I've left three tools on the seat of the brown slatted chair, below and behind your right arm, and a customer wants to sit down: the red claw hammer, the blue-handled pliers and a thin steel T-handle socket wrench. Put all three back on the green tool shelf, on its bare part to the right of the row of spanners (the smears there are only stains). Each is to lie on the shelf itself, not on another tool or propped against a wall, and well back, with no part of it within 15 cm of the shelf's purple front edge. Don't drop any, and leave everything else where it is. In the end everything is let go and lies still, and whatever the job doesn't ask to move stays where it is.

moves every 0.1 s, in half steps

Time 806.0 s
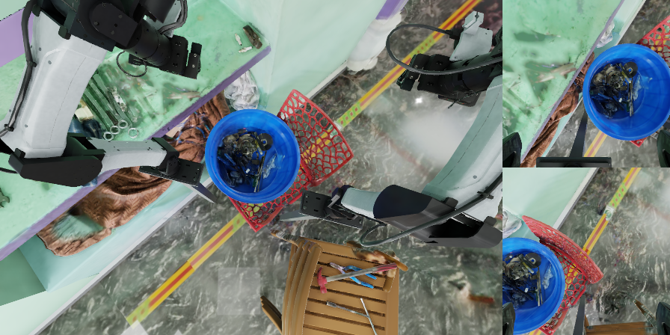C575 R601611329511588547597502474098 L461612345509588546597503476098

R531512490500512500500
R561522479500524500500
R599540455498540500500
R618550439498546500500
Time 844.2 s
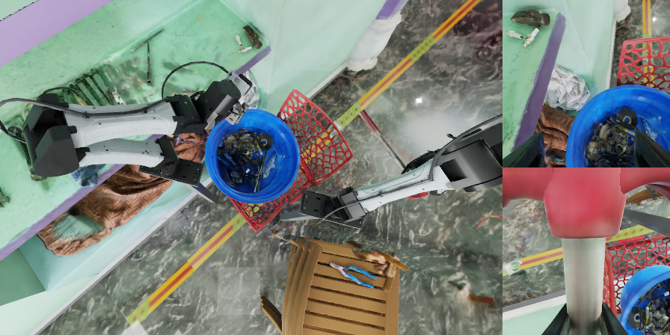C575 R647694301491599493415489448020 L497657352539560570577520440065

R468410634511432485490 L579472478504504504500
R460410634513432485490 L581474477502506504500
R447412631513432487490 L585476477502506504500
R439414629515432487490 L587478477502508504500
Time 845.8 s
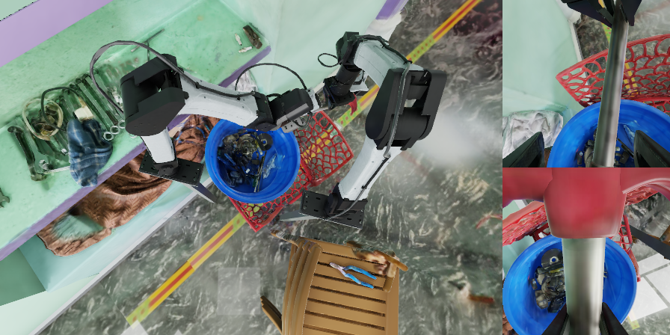C575 R575678356504600495532494405020 L543665346549568555547533418065

R429456522512466501490 L509536523502506506500
R443460519512472501490 L507530520502506504500
R467462516510482503490 L503520514
R487464517510490503490 L499512510
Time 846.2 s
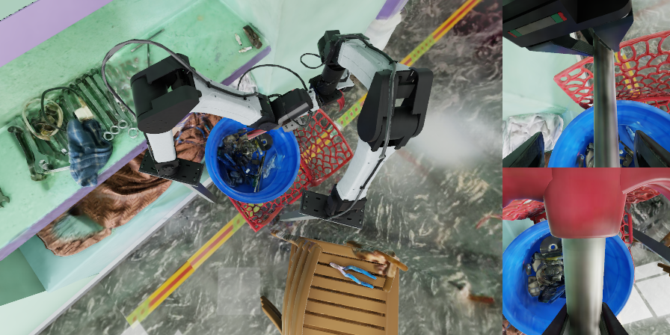C575 R564677356504600496546494411020 L545670349549568554545534417065

R499464518510494503490 L498508508
R501466516510496503490 L498506508
R501466516510496503490 L498506508
R501466516510496503490 L496506508
R501466516510496503490 L496506508
R501466516510496503490 L496506508
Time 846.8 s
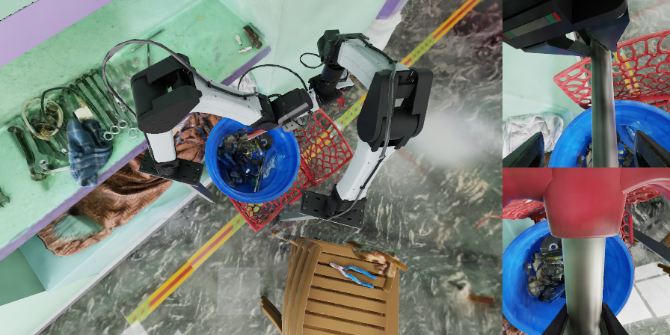C575 R564677356504600496546495411020 L545670349550568554544534417065

R501466516510496503490 L496506508
R501468514508496500490 L496506508
R502474508508496500490 L496506506
R502480506506498500490 L498506502
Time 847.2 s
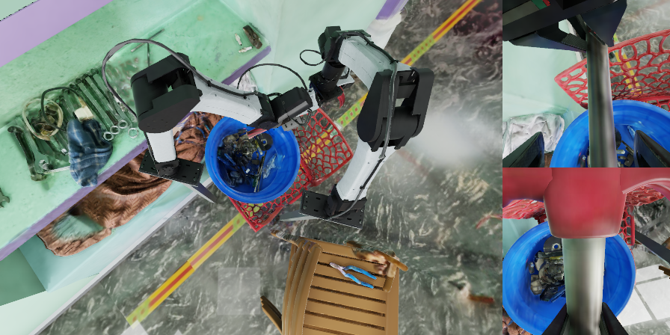C575 R564675358504600498548496412020 L545670350550568554543534417065

R500482504 L498504500
R500482504 L498504500
R500482504
R502482504506500500490
R502482504
R500482504
R500482504
R500482504
R502482504
R502482504
R500484504
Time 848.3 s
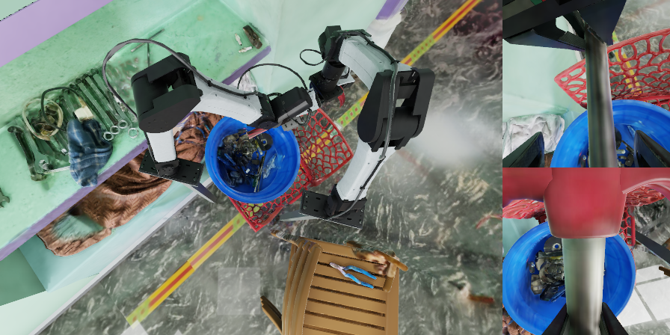C575 R564674358504600498548496412020 L545670350550568554543535417065

R500486502
R500486502
R500486502
R500486502 L500516498
R500488502 L500528496
R502490502 L496528496
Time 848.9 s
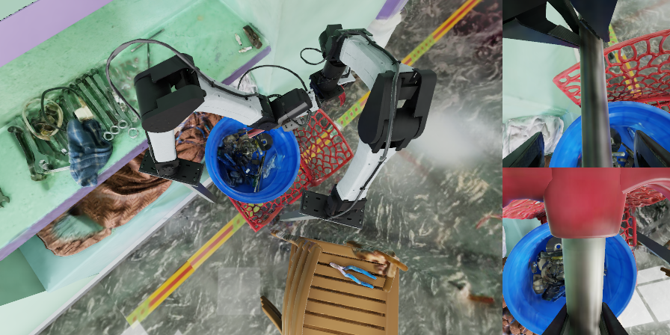C575 R564673358504600499548498412020 L545672350550568554543534417065

R502494502 L494518496
R500498500 L500502496
L502498498
hold
L502498498
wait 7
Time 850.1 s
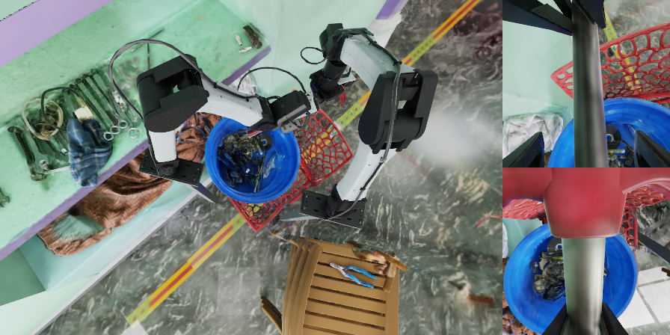C575 R564672358504600500548498412020 L545674350549569554543535417065

L500498500500498500460
L500498500500498500460
L500498500500498500460
L500498502500498500474
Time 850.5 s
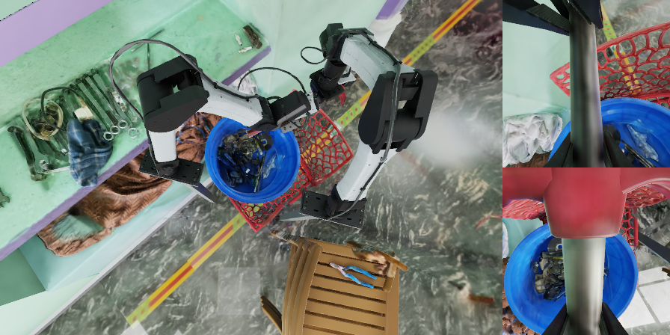C575 R564672358504600500548499412020 L545674349549569553542534416020

L498496504500498500481
L498498504500498500481
L500496502500498500481
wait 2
R502502500500500500530 L500496502
R502502500500500500530 L500496502
R500502498498500500523 L502494504
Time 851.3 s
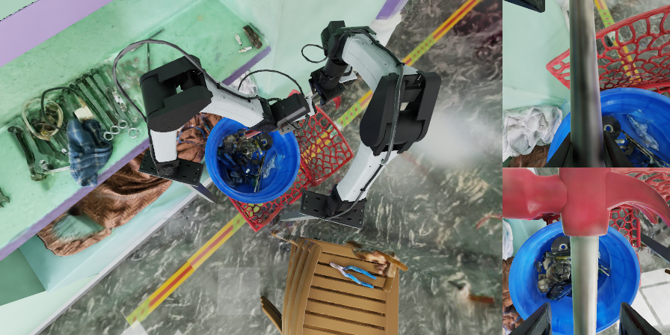C575 R564670359503600503548501412048 L542679348545573552540535415020

R502516496 L514470507505498488490
R502526494492500500500 L520452509507498482490
R502528494492500500500 L519452511507496482490
R520500493492506500500 L519452511507496484490
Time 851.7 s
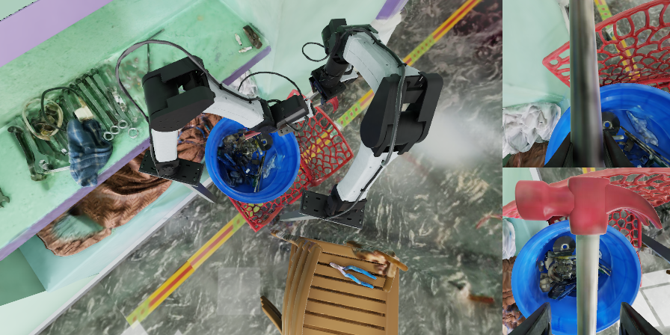C575 R564669359503600503548501412048 L542680348544574551539535415020

R541474492492512500500 L519450511507496484490
R595470491494522500500 L493462526511494483490
R637478490498530500500 L464476542515492483490
R664508469494532500500 L426472570521490487490
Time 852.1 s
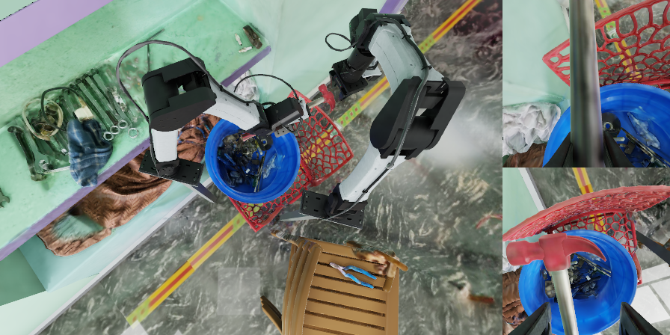C575 R580660357503600503535502407048 L537685350544573552541535416020

R665528457492530500500 L402456599527486491490
R656544439490524501500 L401424619535486488490
R649560420486522503500 L413402623541488484490
R640570406486520505500 L417396624541492486490
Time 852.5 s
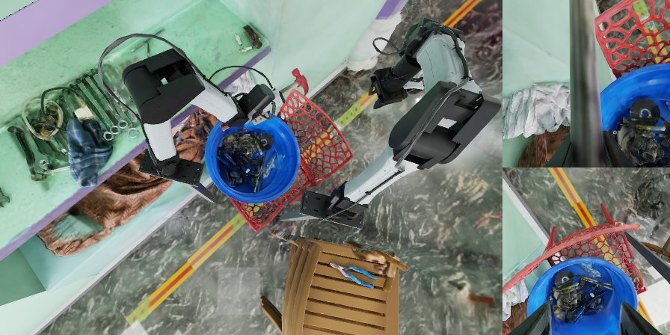C575 R609661349505600504517503401048 L516686367537567564549544425020

R632574397486518505500 L415406619541494492490
R621574385488514507500 L411416617538496496490
R615574378490514507500 L413418615536498498490
R604578370489512509500 L415416615536500498490
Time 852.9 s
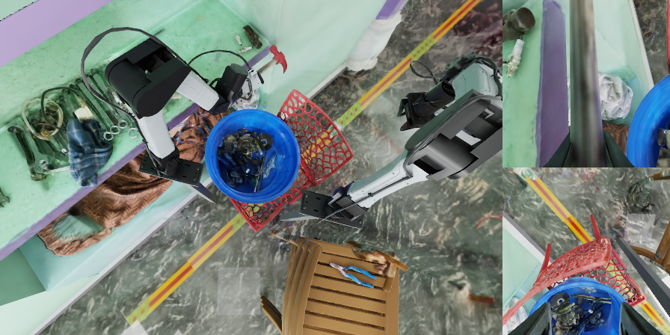C575 R633667332506600503502503400048 L497682385529561574553554435020

R594580365489510509500 L419414620536502496490
R580584358489508511500 L421418622534502496490
R570588354489508513500 L423428622532504498490
R557594347491508516500 L427434628528504498490
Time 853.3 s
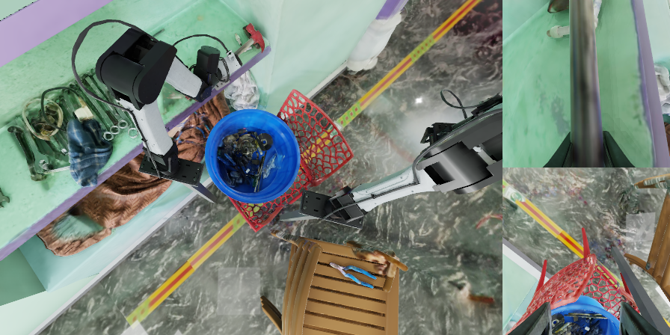C575 R651672310509600503491503400048 L478680402523555581556560443020

R547602344491506518500 L432428634530506494490
R531612339491506522500 L420428642527500491490
R521618339493504524500 L402436645523494491490
R509620338495504524500 L408446637509490484490
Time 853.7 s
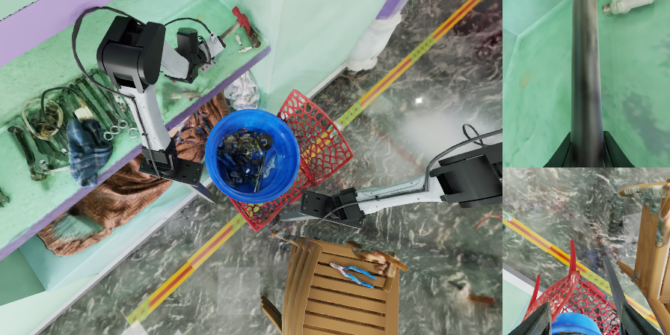C575 R664680283510600500481502402048 L462680421520553582560560447020

R499620340497502524500 L415454629497486480490
R485620341499502524500 L452454599487490473490
R477620342501502524500 L483450581486492469490
R467620346501502522500 L503462556486494471490
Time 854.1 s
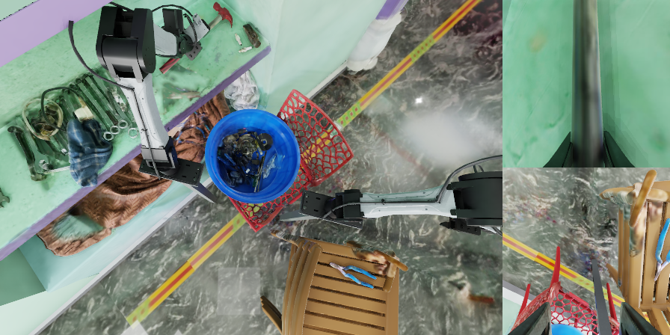C575 R668691255507600498474500403048 L450684432515567573570545444020

R464620350503502520500 L509472547487496473490
R458618353505504518500 L508480537495498480490
R456616355505504516500 L508488531499498484490
R450620359507504514540 L509490523503500488490
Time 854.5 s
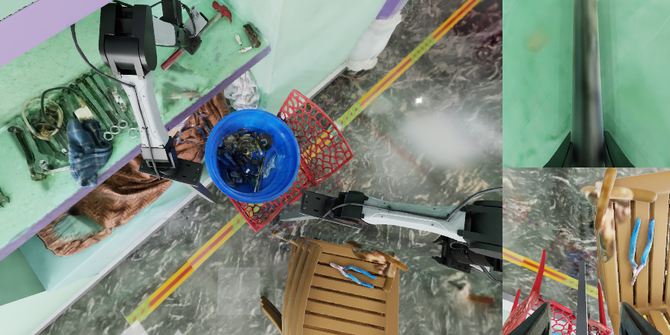C575 R666701231504600497468499405048 L450684435518571568574536443020

R444624365507504512540 L509488519505502490490
R433634376509504513520 L507488516504502492490
R424644386509504513500 L507488514504504492490
R421658401511502513500 L507488514504504492490
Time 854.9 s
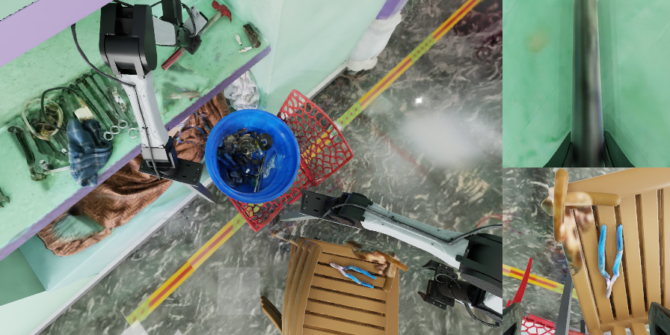C575 R660714204504600496461498408088 L450684436518571568575536444020

R421670415511502513500 L507488514504504492490
R427678444513498513500 L507488514504504492490
R434682466513496511500 L507488514504504494490
R446672493513494511500 L507488512504502494490
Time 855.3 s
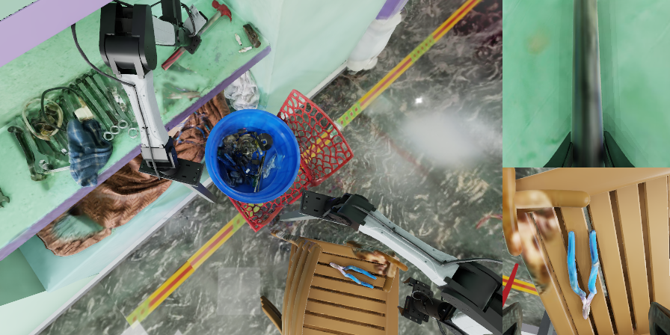C575 R653734186503600496458498409088 L450684436519571568575535444020

R453662511514496509500 L507488512504502496490
R460640526512496509500 L507488512504502496490
R462626532512498509500 L507488512504502496490
R462598536514500509500 L507488510504502496490
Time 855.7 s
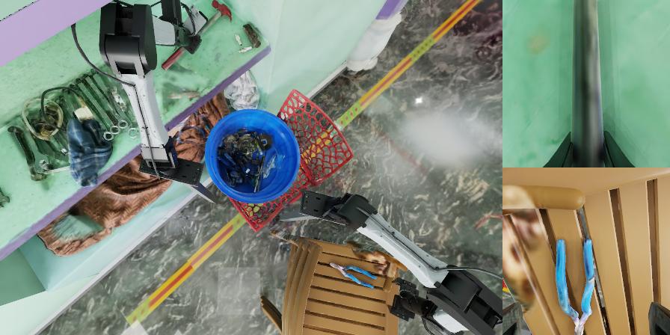C575 R651750183502600497460498408088 L450684436519571568575535444020

R462578536512502509500 L507488510504502496490
R462564536512502509500 L507488510504502496490
R462562536512502509500 L507488510504502496490
R460562538512502509500 L507488510504502496490
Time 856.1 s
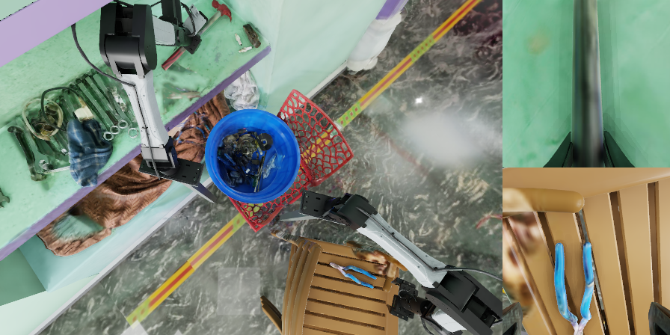C575 R652751183503600496460498408088 L450684436519571568575534444020

R458564542514502509500 L507488510504502496490
R456564542514502509500 L506490508
R456564542514502509500 L506490506
R456564542514502509500 L506490506
R456564542514502509500 L506490506
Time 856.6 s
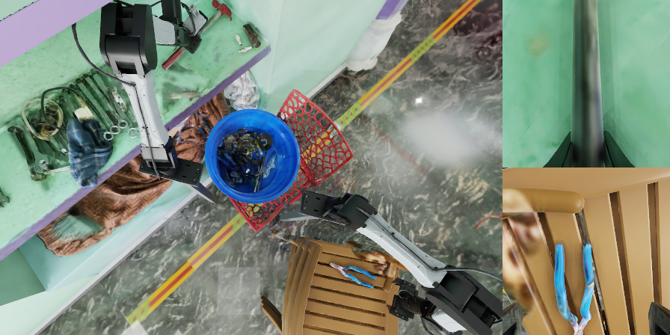C575 R652752183503600497460498408088 L450684437519570568575534444020

R456564542514502509500 L506490506
R458560542513502511500 L504490506
R466544534510500509500 L504490504
R481524523506500504500 L504490504
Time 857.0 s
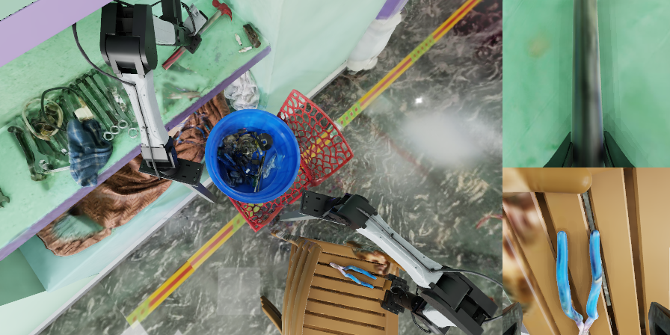C575 R648758186500600501460501409088 L451684437520570569575534444020

R489510513 L504490504
R489510513 L504490504
R487510513 L502490504
R487510513 L502490504
R487510513 L502490504
R487510513 L504490504
R487510513 L504490504
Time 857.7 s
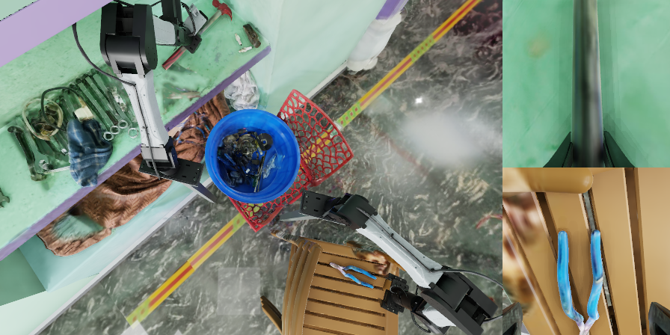C575 R648758187500600501460501409088 L451684437520570569575534444020

R489510511 L502490504
R494508508 L502490504
R496506506 L502490502
R496506506 L502490502
R498534506 L502494502
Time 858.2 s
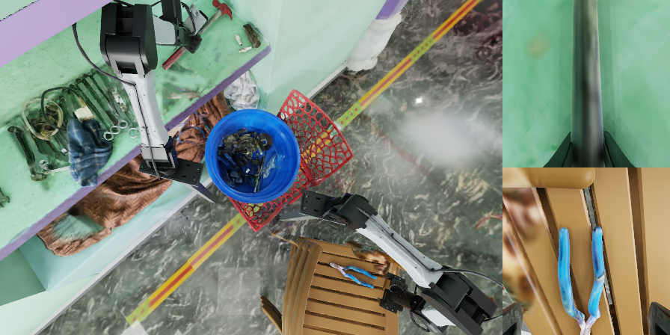C575 R647759187500600502460501409088 L451684437520570569575534444020

R500562506502498502500 L502498502
R504590506 L502500502
R508598502500496500500 L500502500
R512586497 L500502500500500500526
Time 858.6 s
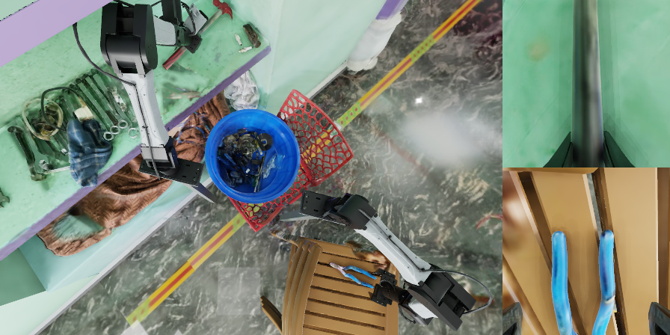C575 R645774189498600503460502408088 L451684438521569569575534444022

R516574495 L500502498500500500526
R518554493 L498504498500500502520
R518538493 L495516488494498504500
R514518495 L493518486494498504500
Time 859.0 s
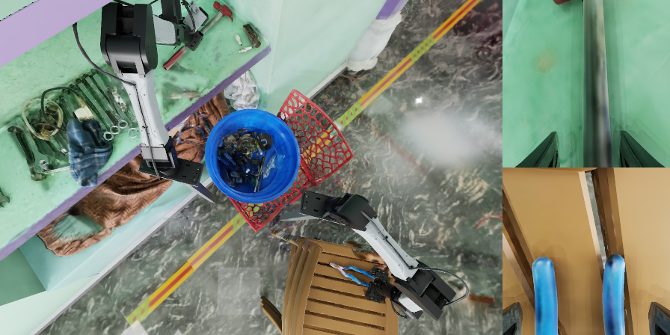C575 R646783188499600502460502408088 L452682439523566571575535444044

R514506495 L493518486494498504500
R514498497 L493520486494498504500
R514498497 L493520486494498504500
R512498499 L493520486492498504500
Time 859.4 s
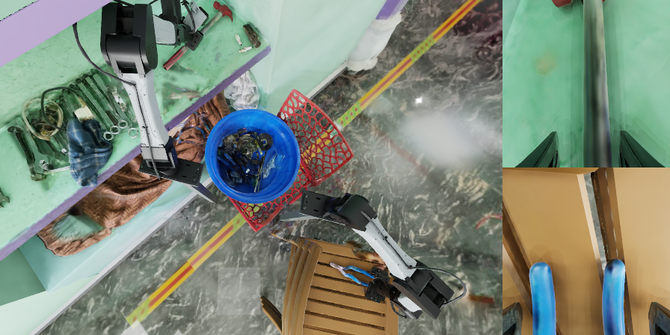C575 R646784188499600502460502408088 L452681440523566572575535444044

R512498499 L491522483492498506500
R512498499 L491520485492498506500
R512498499 L491522483492496506500
R512498497 L491522483492496506500
R510498497 L491522483492496506500
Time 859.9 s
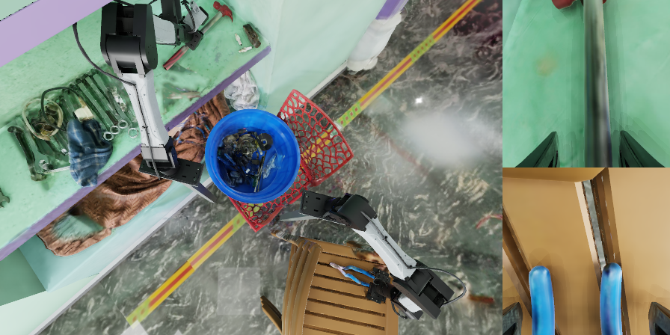C575 R647784187500600502460501408088 L452681440523566572575535444044

R506500500 L489524483492496506500
R502502504 L489524483492496506500
R502502504 L489522483492496506500
R502502504 L489522483492496506500
R502502504 L489522483492496506500
R502502504 L489522483492496506500
R502502504 L491522483492498506500
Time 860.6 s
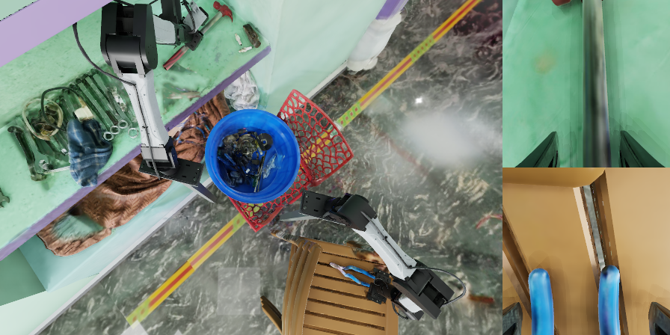C575 R647784187500600501460501408088 L452682439523567571575534444044

R502502504 L491520485494498504500
L495516488496498504500
L495516488
L495516488
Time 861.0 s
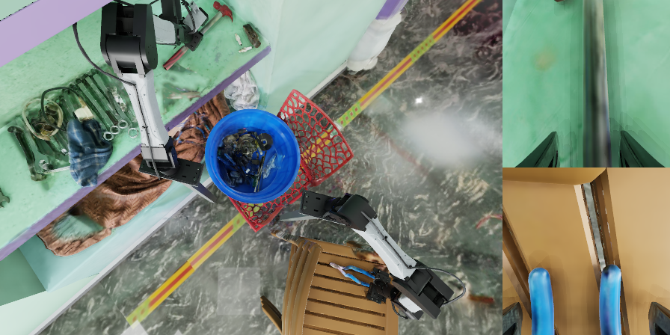C575 R647784187500600502460501408088 L452682439522567571575534444044

L495516488
L495516488
L495516488
L495516488
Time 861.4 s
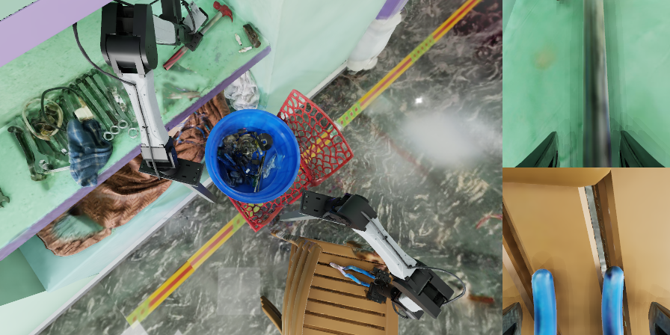C575 R647784188500600502461501408088 L451682439522568571575534444044

L497514490
L498510492
L498508494
R500500500500500500460 L498508494
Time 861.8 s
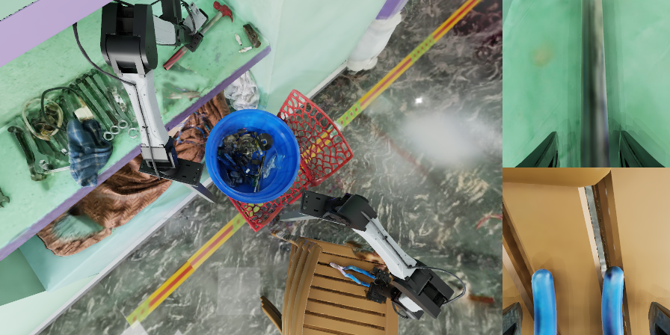C575 R647784188500600502461501408078 L451683439521568570575534444044

R500500500500500500460 L498508494
R500500500500500500460 L498508494
R498500498498500502460 L498508494
R498500498498500502460 L498508494
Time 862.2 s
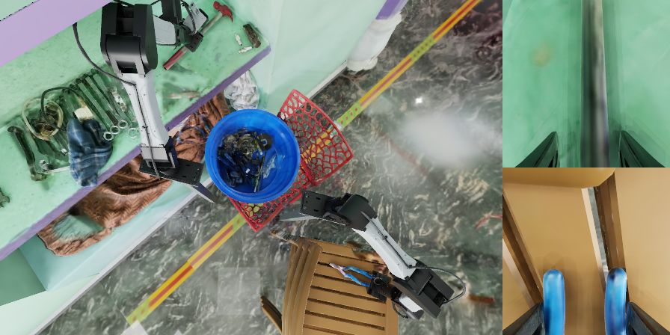C575 R648784188500600502461502408057 L451683439521568570575534444044

R498500498498500502460 L498508494
R504466496 L503498490504506496500
R510434495498498502490 L507486488509510490500
R522384509 L509474484513516487500
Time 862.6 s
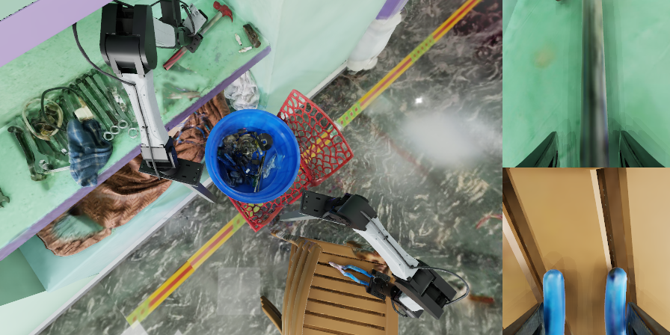C575 R646783190498600503461502408057 L451683438522565572575535445044

R543338510496496498490 L513462481517520481500
R569312522492496494490 L519444481523526477500
R582304531489498489490 L525426483528530474500
R575320560491500489490 L535410480532532470500
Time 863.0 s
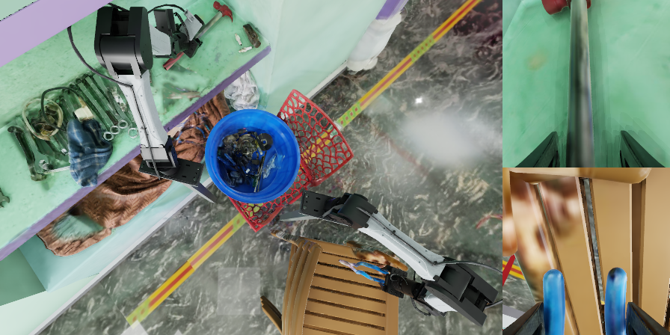C575 R651762198496600505467503406057 L452682434534558574574532441044

R557340583492500492490 L541396478534532468500
R544360603494502496490 L550394469532532466500
R540368610496502496490 L552400461528530466500
R538370614494502494490 L561414447522526467500
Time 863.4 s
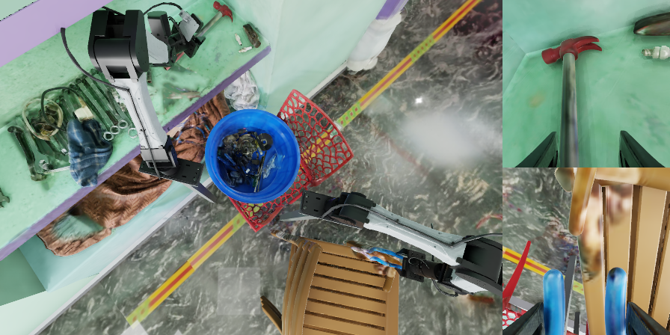C575 R658740219496600503474502404057 L458671429552538577570532437044

R533372618494502492490 L568424438518524471500
R525376624494504492490 L574434434511520475500
R519382627496504494490 L582440433509520476500
R509386631496504494490 L584444431507518480500
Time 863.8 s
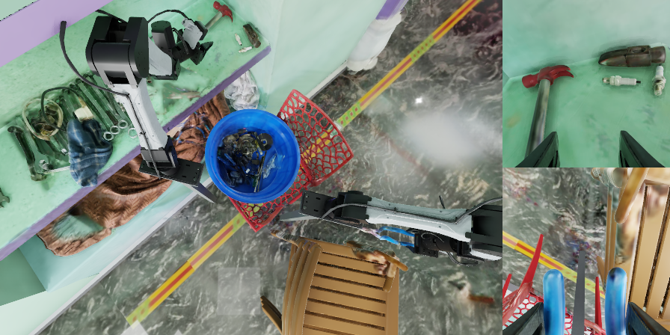C575 R662725239496600502479501402057 L466667419560529575569529433044

R505390632496504492490 L580450430505514482500
R496394634498504492490 L578452432505510486500
R490396634498504492490 L574454436503508488500
R482400633498502494490 L570456440501504490500
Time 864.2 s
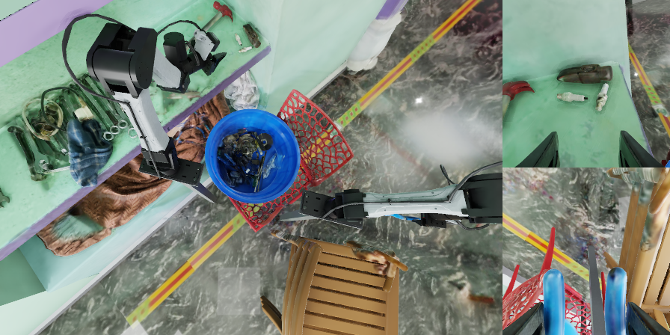C575 R661711263496600501486501401057 L479665406567526569565524428044

R476400635498502492490 L567454442502502492500
R468402634500502492490 L567454442502500494500
R462404634500502492490 L565454444502500494500
R455406632500502492490 L563456445500498496500
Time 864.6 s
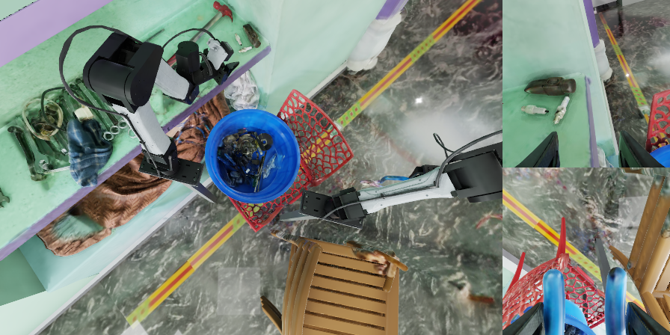C575 R653698290494600499495499400057 L492662392571527565562521424044

R457408632503502490490 L561460443496498496500
R456404634505500486490 L561458443496496498540
R456402636507500484490 L561456443496496498540
R444406633507498486490 L561454445496496498526
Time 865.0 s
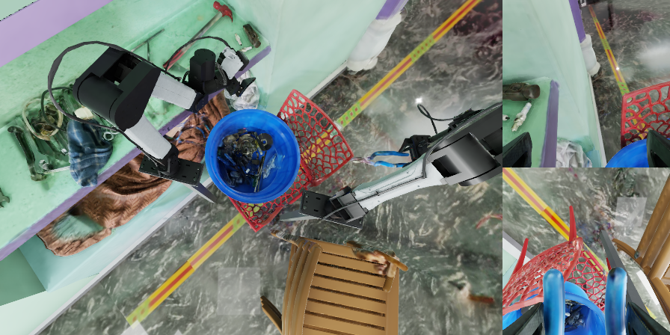C575 R641688313494600497505497400057 L504660380572534561558518421085

R434414633509498486490 L559456445496494498509
R421420626509496488490 L559454447494494498500
R411422621511496489490 L563450449494494496500
R399426613511494489490 L567440454496494494500
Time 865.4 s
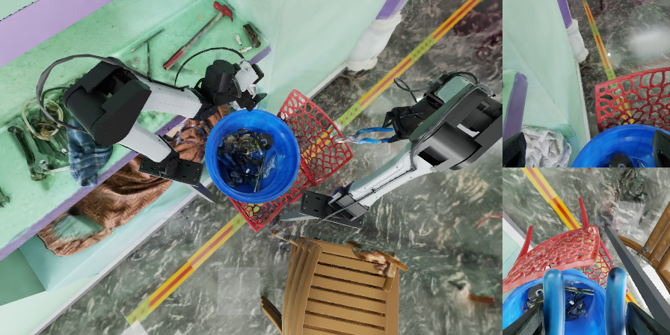C575 R625681333495600495516496401057 L513662367570544556555515418091

R392428606513494489490 L574428458498494492500
R380434595513492491490 L574426458496494492500
R375436587512490493490 L576426458494494492500
R370442575512488495490 L578430458492496492500
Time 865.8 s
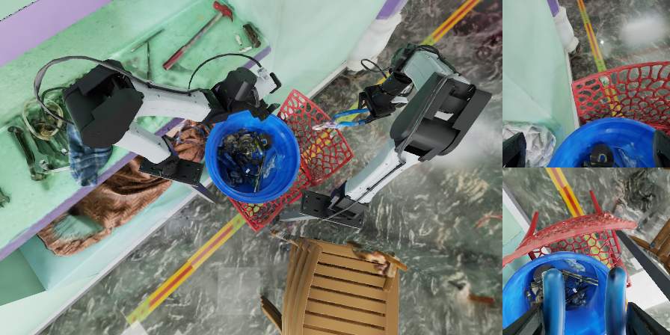C575 R605677347497600495527496404057 L522661357569551552553514416091

R364448566512488495490 L580434458490496493500
R369456551512488497490 L580448458486498497500
R376462539510488499490 L582466461482500501500
R396470526508490498490 L575486476480502503500
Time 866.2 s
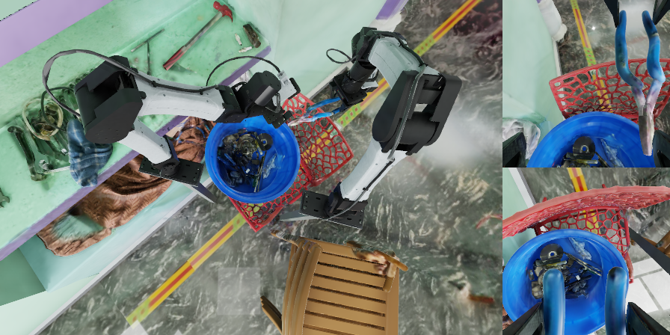C575 R578673356499600497543498410057 L534658348565561545550509414091

R409474521508492500490 L571498490480502501500
R427478514508494500490 L562512501482504501500
R439482511506496500490 L560518501482506501500
R467482510 L556518503486506497500
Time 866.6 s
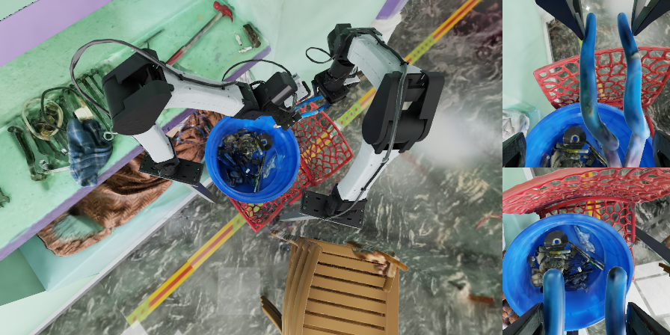C575 R565672357500600498550498413057 L540666348560570538549506413091

R487482509506504500490 L554514509490506493500
R500482508506506500490 L547508511495504490500
R504482508506506500490 L547502511497504488500
R504482508506506500490 L543496514499502488500
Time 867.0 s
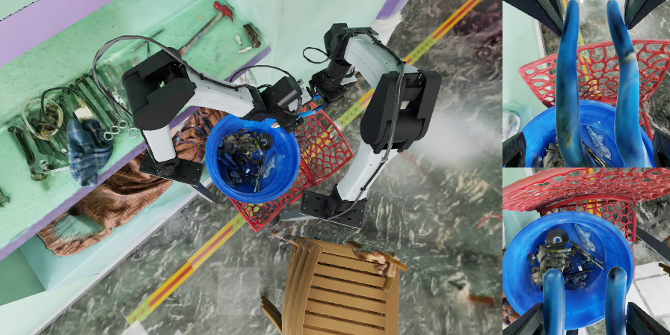C575 R564672357500600498550498414057 L544673348560572535547503412091

R504482508506506500490 L541494516499500488500
R504482508506506500490 L535484514499500490500
R504482508506506500490 L529476512499500490500
R502484506504506500490 L530468510501500488500
